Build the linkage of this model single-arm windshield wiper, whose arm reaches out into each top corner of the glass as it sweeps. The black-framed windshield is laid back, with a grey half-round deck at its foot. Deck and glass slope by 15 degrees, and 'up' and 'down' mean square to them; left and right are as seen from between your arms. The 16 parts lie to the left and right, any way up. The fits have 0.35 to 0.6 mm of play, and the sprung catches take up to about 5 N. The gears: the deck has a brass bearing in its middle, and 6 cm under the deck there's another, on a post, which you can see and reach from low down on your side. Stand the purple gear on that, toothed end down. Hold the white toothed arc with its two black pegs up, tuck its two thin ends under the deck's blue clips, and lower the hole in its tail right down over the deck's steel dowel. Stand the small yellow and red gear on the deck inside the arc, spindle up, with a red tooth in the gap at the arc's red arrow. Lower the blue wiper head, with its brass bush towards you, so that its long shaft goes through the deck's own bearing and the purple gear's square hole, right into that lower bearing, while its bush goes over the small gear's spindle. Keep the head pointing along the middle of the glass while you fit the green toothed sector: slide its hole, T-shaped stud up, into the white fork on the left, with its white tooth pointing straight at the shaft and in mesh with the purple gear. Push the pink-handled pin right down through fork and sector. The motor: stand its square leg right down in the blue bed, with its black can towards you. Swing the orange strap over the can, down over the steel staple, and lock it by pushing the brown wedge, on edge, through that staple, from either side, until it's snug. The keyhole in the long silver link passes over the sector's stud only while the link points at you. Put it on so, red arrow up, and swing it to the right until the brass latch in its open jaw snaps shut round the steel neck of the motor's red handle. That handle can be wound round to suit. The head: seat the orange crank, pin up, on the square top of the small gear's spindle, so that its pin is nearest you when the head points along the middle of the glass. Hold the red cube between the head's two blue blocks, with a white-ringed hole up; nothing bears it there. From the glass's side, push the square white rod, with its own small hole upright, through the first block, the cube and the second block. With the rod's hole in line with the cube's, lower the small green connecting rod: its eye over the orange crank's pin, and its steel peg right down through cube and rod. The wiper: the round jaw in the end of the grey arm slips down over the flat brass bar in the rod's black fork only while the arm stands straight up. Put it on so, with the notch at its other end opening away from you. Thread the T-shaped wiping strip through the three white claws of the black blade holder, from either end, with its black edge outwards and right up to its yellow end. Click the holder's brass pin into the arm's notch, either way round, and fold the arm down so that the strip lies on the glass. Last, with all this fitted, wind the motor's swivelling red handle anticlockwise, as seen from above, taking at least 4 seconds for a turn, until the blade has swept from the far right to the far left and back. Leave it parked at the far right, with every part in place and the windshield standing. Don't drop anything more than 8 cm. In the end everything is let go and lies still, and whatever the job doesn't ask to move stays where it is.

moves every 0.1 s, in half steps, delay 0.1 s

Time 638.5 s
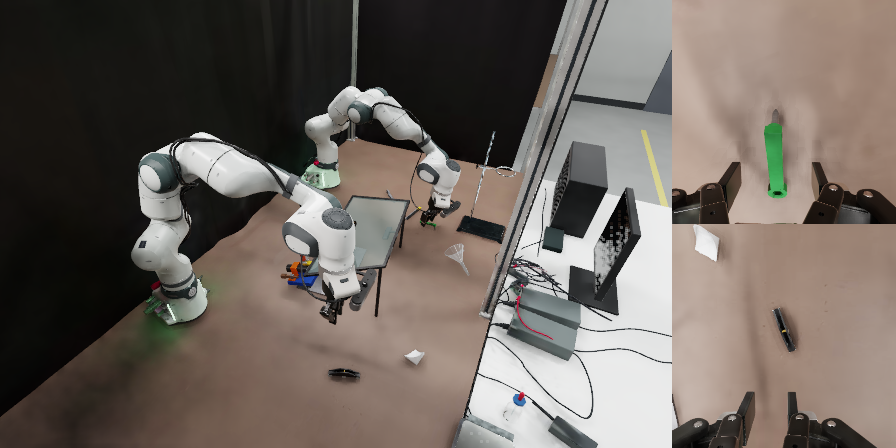C536 R501712426499600505455504411030e398618478 L612776623485597517425500433062e537647670

L500496498
L500496498
L500496498
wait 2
L500498502500500500460
L498498502500500500460
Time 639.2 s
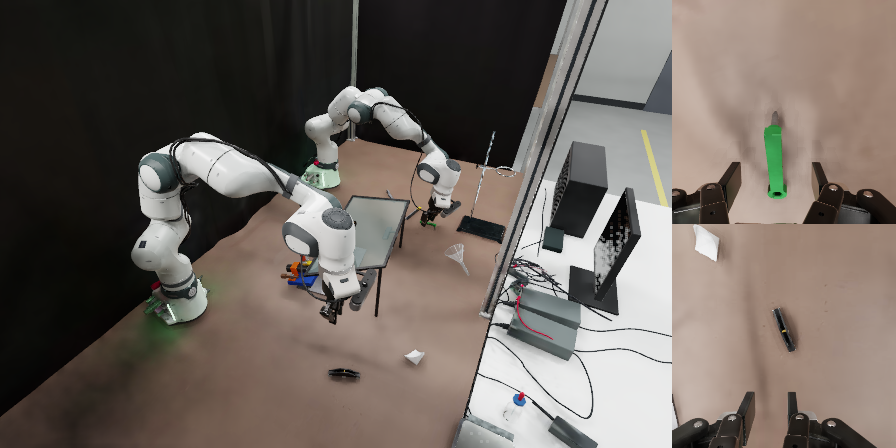C536 R501712426499600505455504411030e398618478 L612776623485597517425500433062e537647670

L498498502500500500460
L498498502500500500460
L498498502500500500470
L498498502500500500478
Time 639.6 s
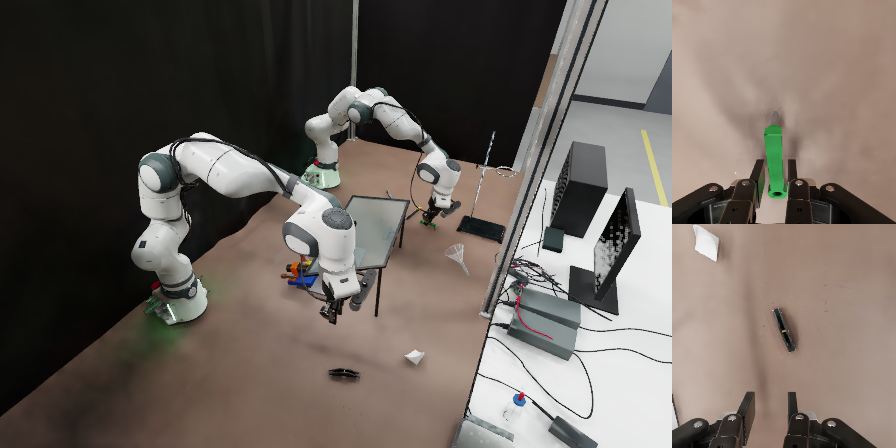C536 R501712426499600505455504411030e398618478 L612776623485597517425500433017e537647670

L498498502500500500489
L498498502500500500489
L498498502500500500489
hold
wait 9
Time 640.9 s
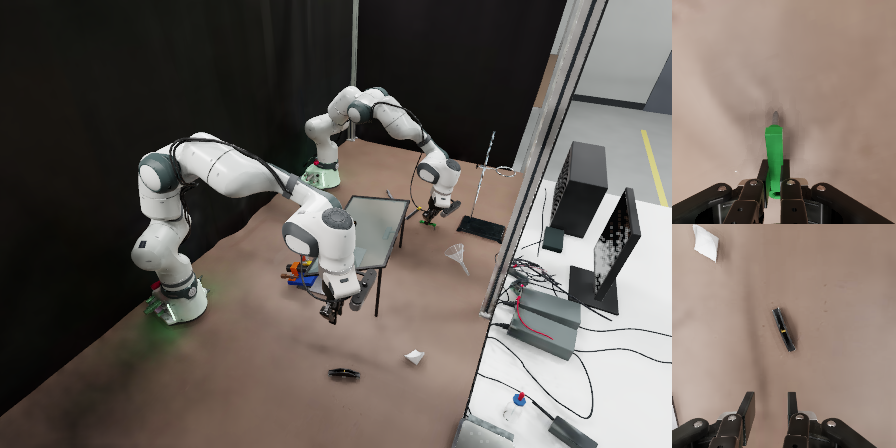C536 R501712426498600505455504411030e398618478 L612775623485597517425500433011e537646670

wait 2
L500470498
L498438498
L479404492500498500490
L459380490
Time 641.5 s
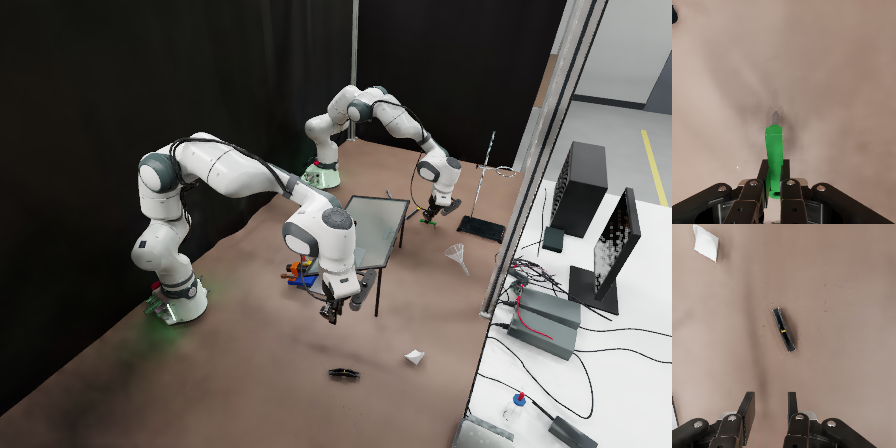C536 R501712426498600505455504411030e398618478 L612772622485598516426500433011e536644671

L433368486502496500490
L417368484504494498490
L407372483506490499490
L407376485508488497490
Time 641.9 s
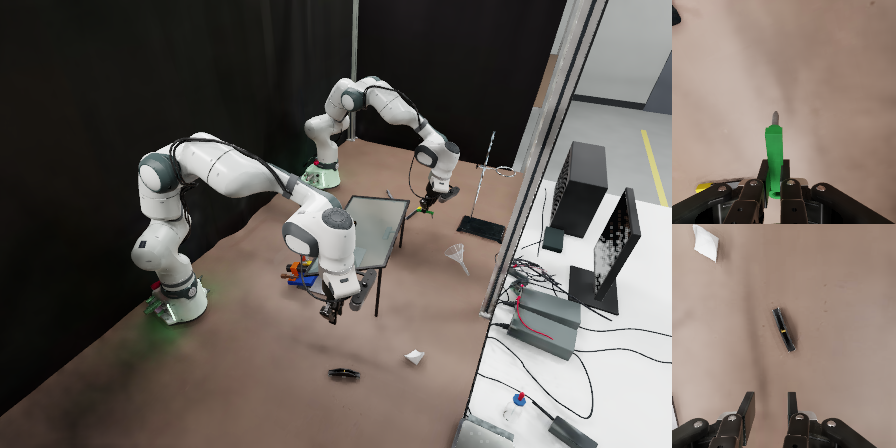C536 R501712426498600505455504411030e398618478 L603752618483598514426496433011e529634676

L409382488508486497490
L411386488509484495490
L411392486511482495490
L409396482511480493490
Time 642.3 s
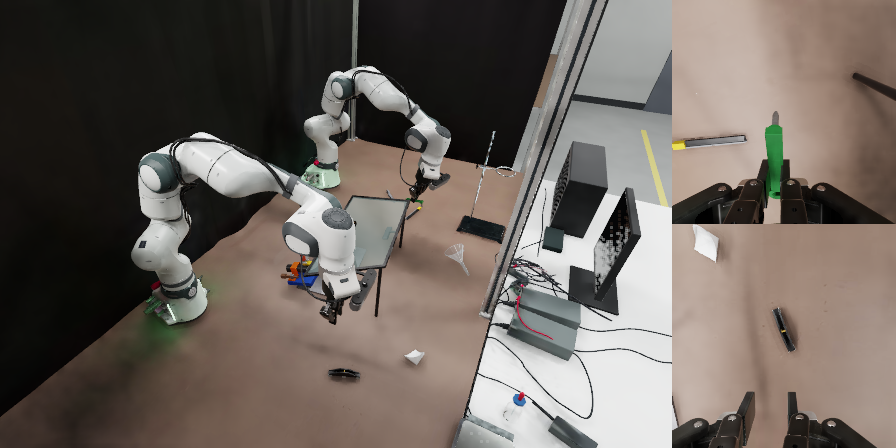C536 R501712426498600505455504411030e398618478 L587734612480597512429495430011e519624682

L406400475511478493490
L404404471509478493490
L401412467509476493490
L399416463509476493490
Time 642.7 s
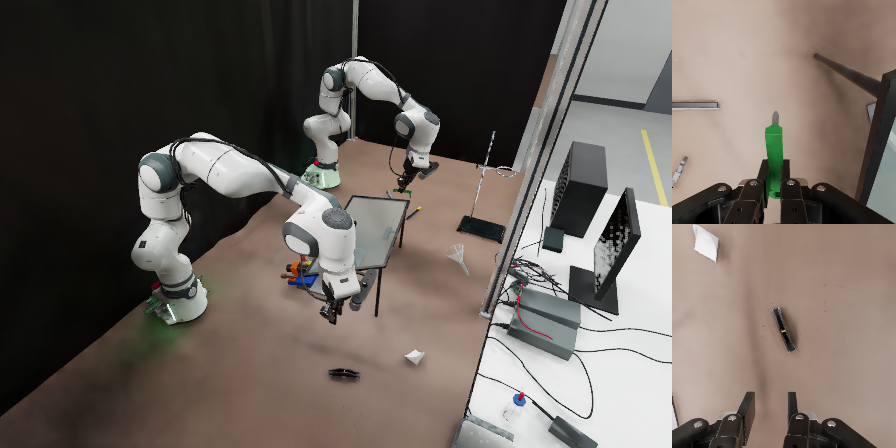C536 R501712426498600505455504411030e398618478 L571718606479597512436495424011e511618688

L409432463509476495490
L419444464509478495490
L429454465506480497490
L454470474506482497490
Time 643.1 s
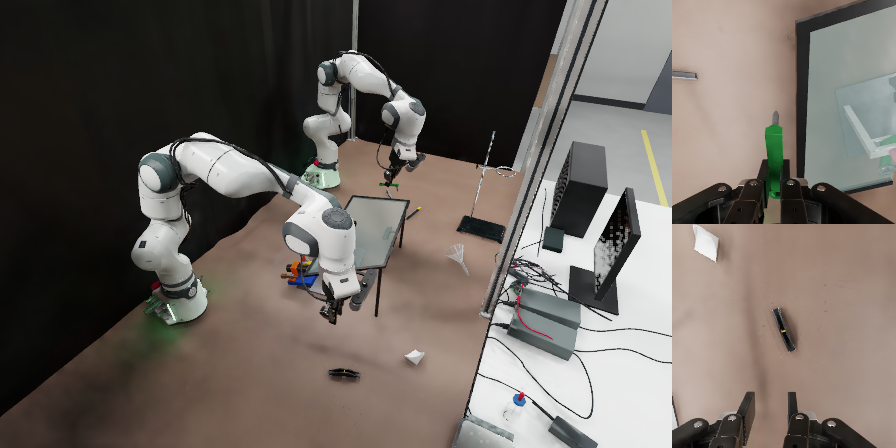C536 R501712426498600505455504411030e398618478 L555708601478597512442497418011e506615691

L455470470504482496490
L447470463504480498490
L436464454504478498490
L449468461504482498490
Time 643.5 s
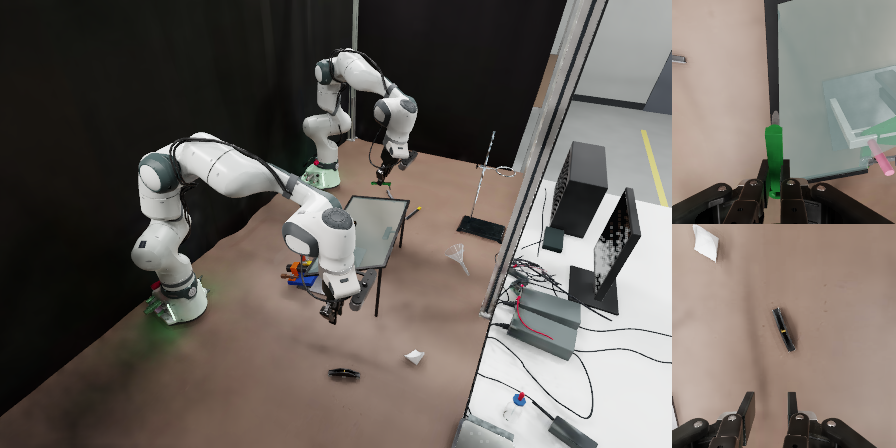C536 R501712426498600505455504411030e398618478 L546704597478597511447498415011e503614692

L446470457504482498490
L442472454504480500490
L433470448504478500490
L450476455504482498490
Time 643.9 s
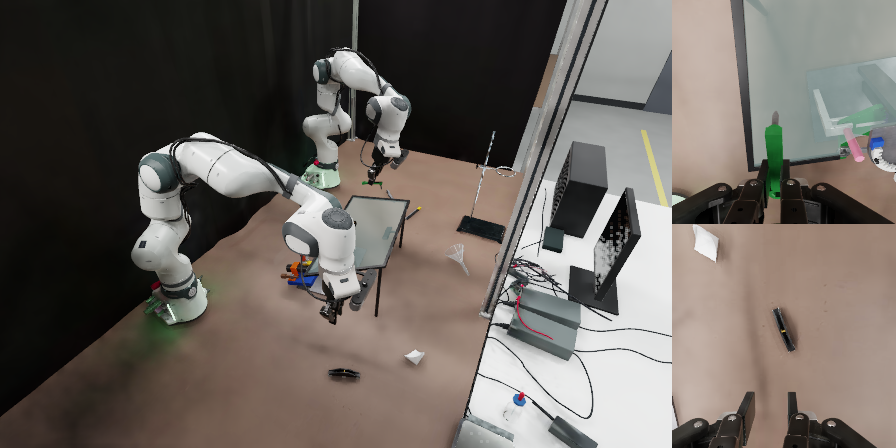C536 R501712426498600505455504411030e398618478 L536701592477597510452498412011e502614692

L446478453504482498490
L442482449504480498490
L433482442504478500490
L448488449504482500490
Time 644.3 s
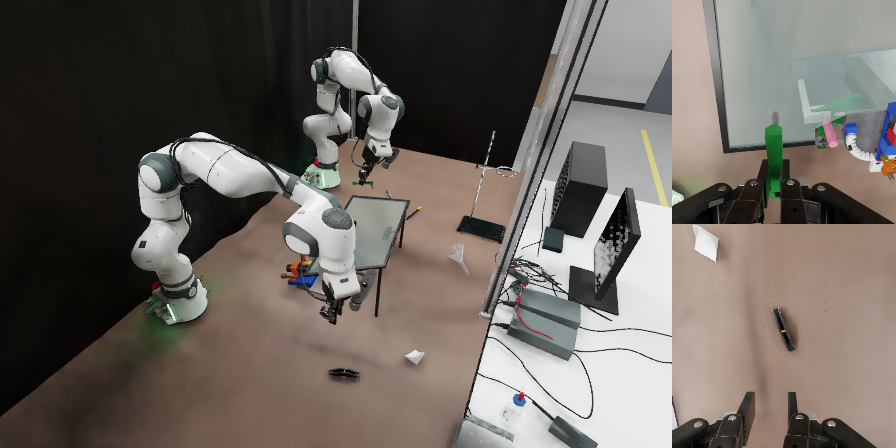C536 R501712426498600505455504411030e398618478 L526698586476597509458498409011e500614691

L449492445504482498490
L445498439504482498490
L436500428504482498490
L452504433504486498490
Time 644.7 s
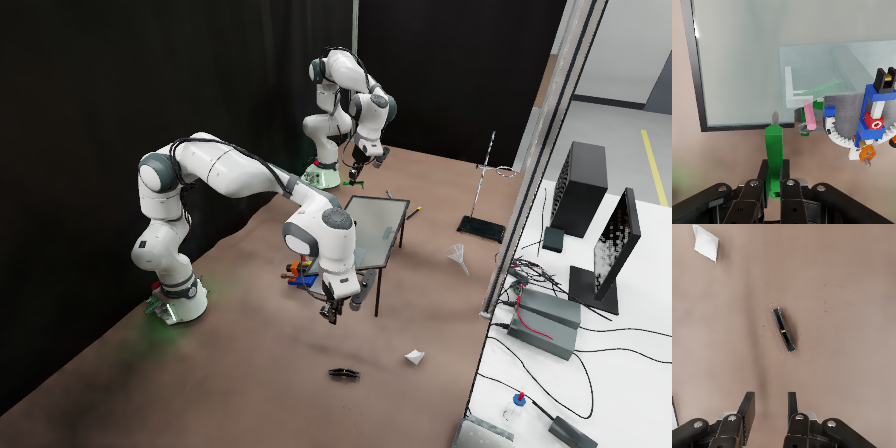C536 R501712426498600505455504411030e398618478 L515696582475597508462498407011e498614690

L450510427502488498490
L449514423502490498490
L439514418502490498490
L452512427502490498490
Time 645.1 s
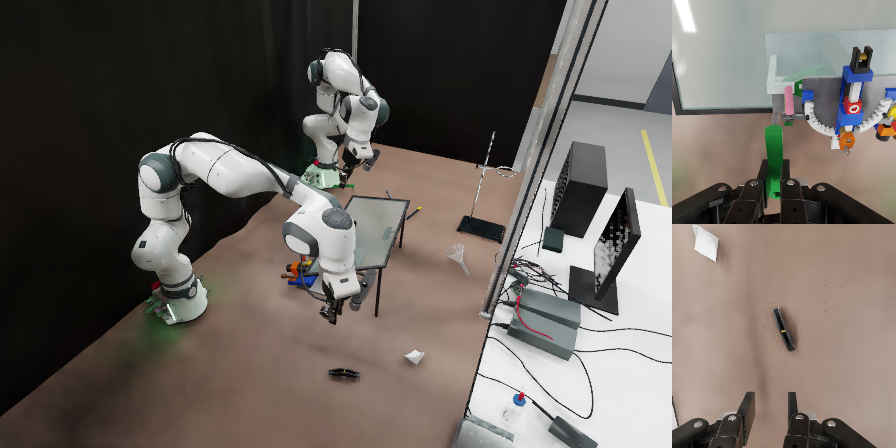C536 R501712426498600505455504411030e398618478 L506696576475597508464499407011e497616687

L449518423502490498490
L447524421502490500490
L442530414502492500490e505544426
L455528426502492498490
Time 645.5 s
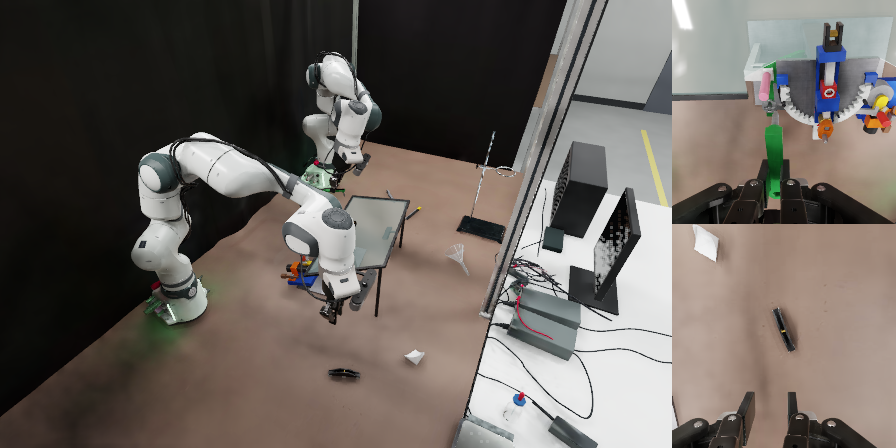C536 R501712426498600505455504411030e398618478 L496697569475597508465499407011e495618682

L463538426502492498490
L478546432502492496490
L486548434502490496490
L491546441503490494490
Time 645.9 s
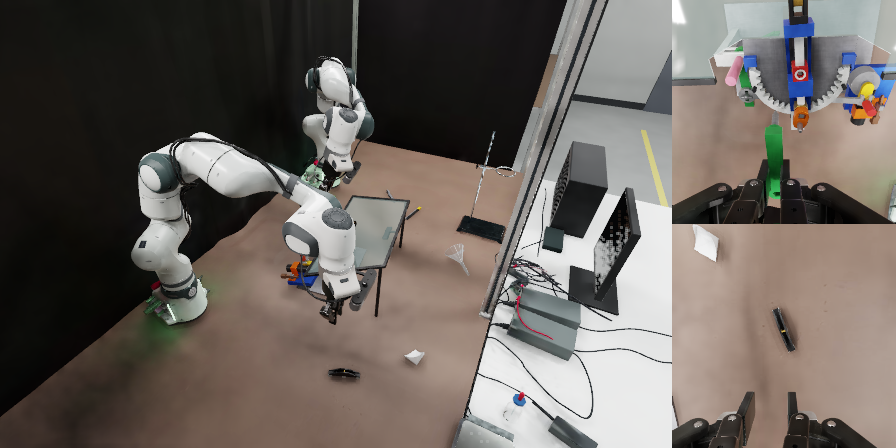C536 R501712426498600505455504411030e398618478 L488702563474596508464498407011e495621676

L501544450503492494490
L508540459503492494490
L515536465501492494490
L517534467501492494490
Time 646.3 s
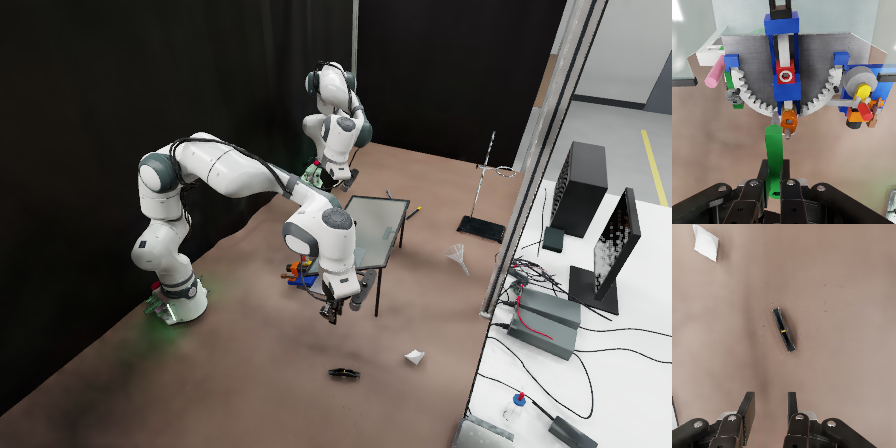C536 R501712426498600505455504411030e398618478 L486707560473596508465498406011e495624672

L517532471501494494490
L519532474503494494490
L518534476503494494490
L520532476503494494490
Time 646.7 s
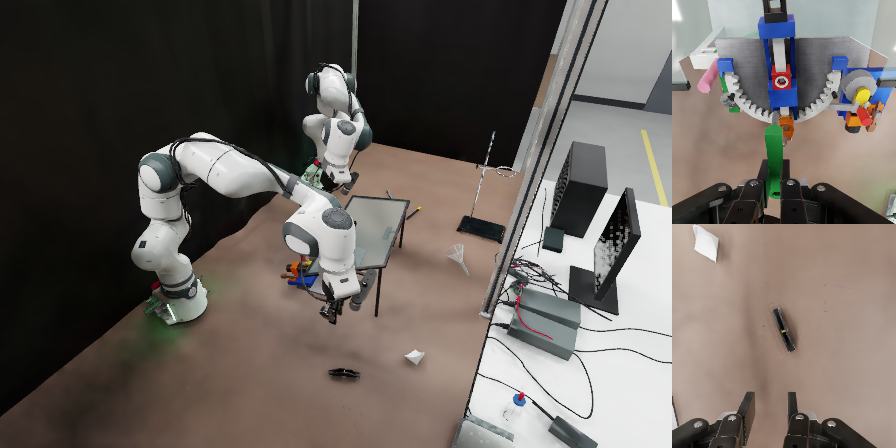C536 R501712426498600505455504411030e398618478 L486710558473596508466498406011e495625671

L520528476501494494490
L520522478501494494490
L518518480501494494490
L518516482501494494490
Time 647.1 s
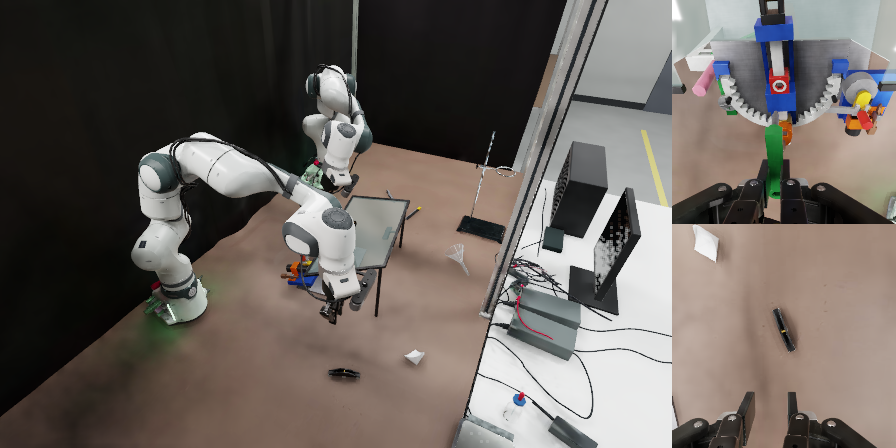C536 R501712426498600505455504411030e398618478 L486711558473596508466498406011e496626670

L518516482501494494490
L518516482503494494490
L518516484503496494490
L513512485503496494490
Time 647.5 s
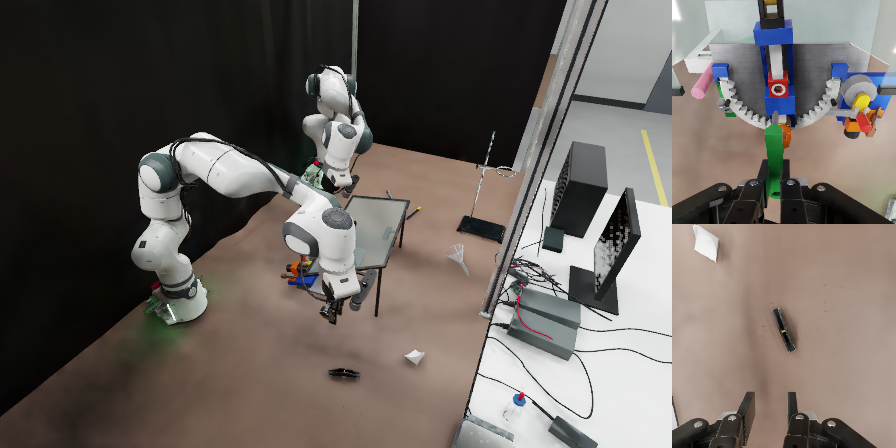C536 R501712426498600505455504411030e398618478 L487712557473596508467499406011e496626670

L509504487
L505498490
L500496496
L498494502
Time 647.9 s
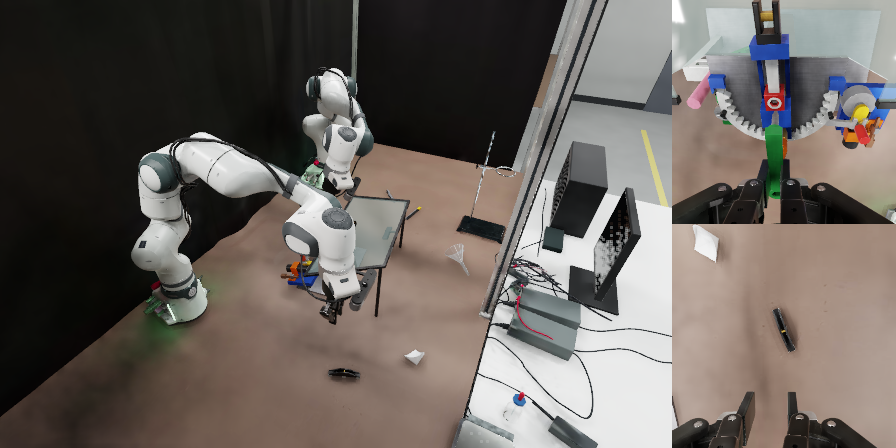C536 R501712426498600505455504411030e398618478 L489714555475597508468499405011e496628668

L497496506
L497498508
L497500506
L497500506
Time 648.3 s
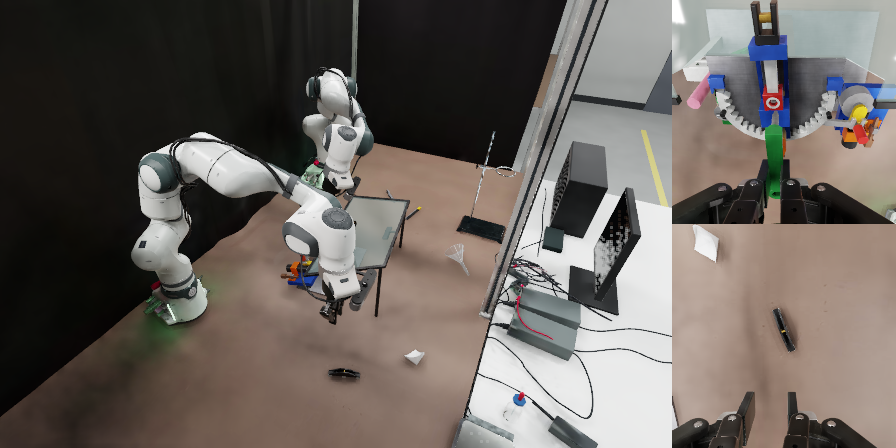C536 R501712426498600505455504411030e398618478 L489713555475597508468500405011e496628668

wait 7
L500506504500500502490
L502510504500500504490
L502512504
L502516504499500508490
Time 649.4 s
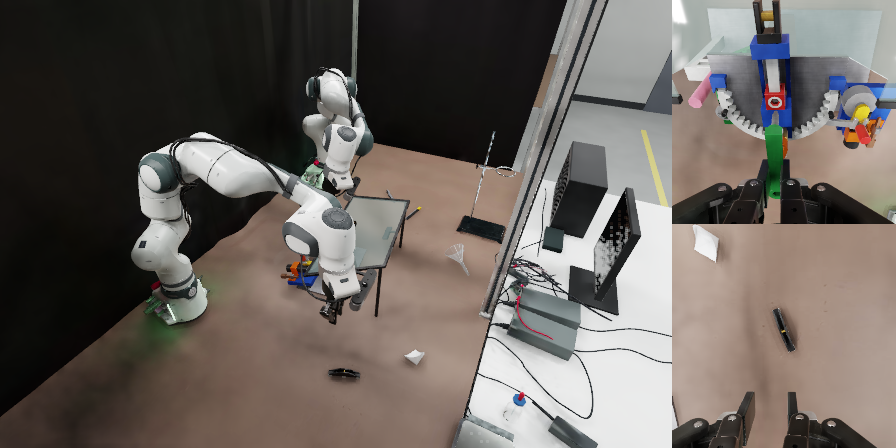C536 R501712426498600505455504411030e398618478 L489714555476597509468501405011e496628667

L500520502497502510490
L498518500497502510490
L496514498495502510490
L494510495495502510490
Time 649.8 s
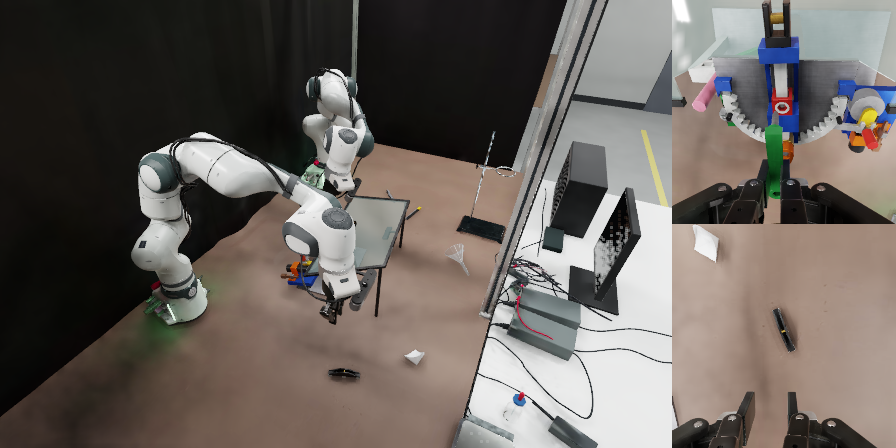C536 R501712426498600505455504411030e398618478 L490716557476596510469502405011e496628668

L493506493495502510490
L493504493495502510490
L493504493495502510490
L493504493495502510490
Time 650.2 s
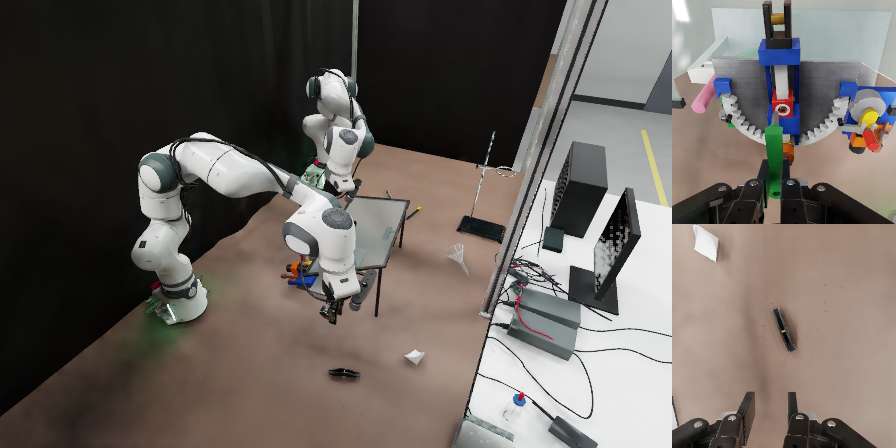C536 R501712426498600505455504411030e398618478 L490716557475596509469501405011e496628668

L494502495497502508490
L494500497
L494498499
L494498499
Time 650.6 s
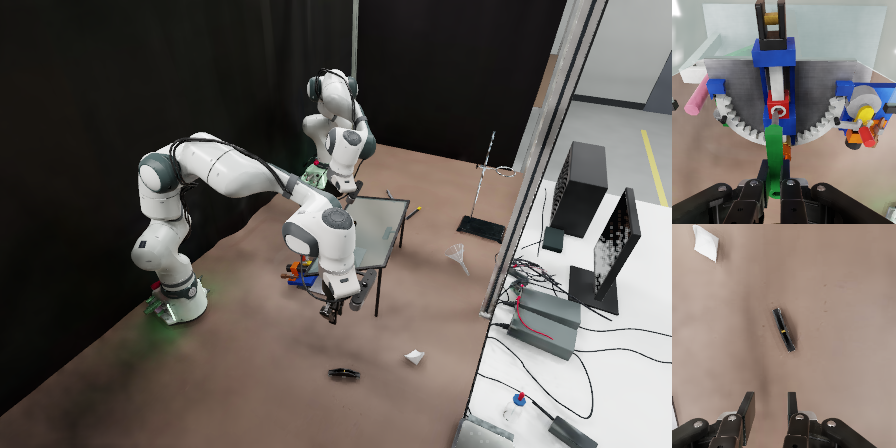C536 R501712426498600505455504411030e398618478 L490717556472596508468499405011e497628668

L494500499
hold
hold
hold
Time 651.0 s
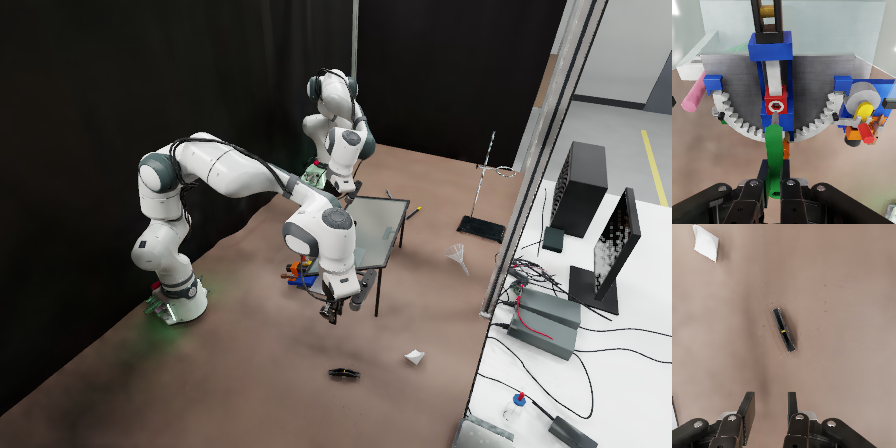C536 R501712426498600505455504411030e398618478 L489717556471595508468498405011e497628668

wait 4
L500502498
L502506498
L502508498
L502510498
L502512498
L504512498
L504510498
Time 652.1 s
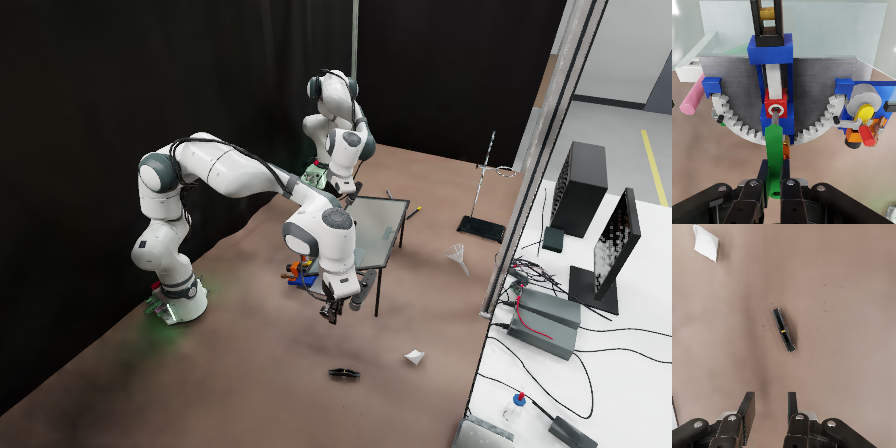C536 R501712426498600505455504411030e398618478 L489718556471595508468498405011e497628667

L504510498
L502508498
L502506500
L500504500
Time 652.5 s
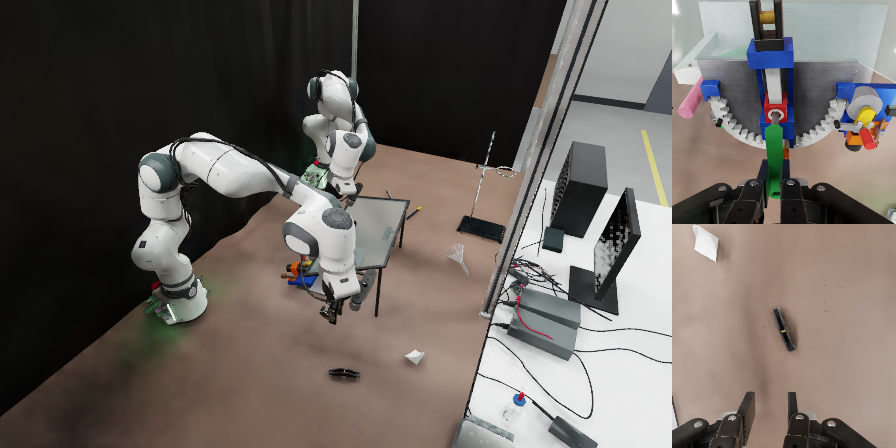C536 R501712426498600505455504411030e398618478 L489719556471595508469499405011e497629667

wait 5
L502506500
L502508500
L502510500
L502512500
L502512500500500498490
